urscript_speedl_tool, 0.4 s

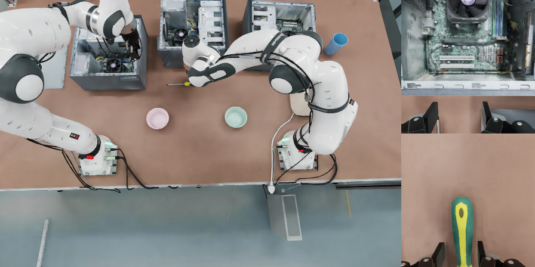R -30 1119 609, 0 100 0, 5 0 -100, 44. L -305 945 674, 0 100 -1, -2 1 100, 57. Camera 1144, 1 97 26, 100 -1 0

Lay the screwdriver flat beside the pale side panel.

speedl(in_tool([0.060, 0.001, -0.087, 0.00, 0.00, 0.00]), a=5) # right
rq_move(129) # right
speedl(in_tool([-0.094, -0.027, 0.005, -0.01, 0.00, -0.01]), a=5) # left
rq_move(95) # left
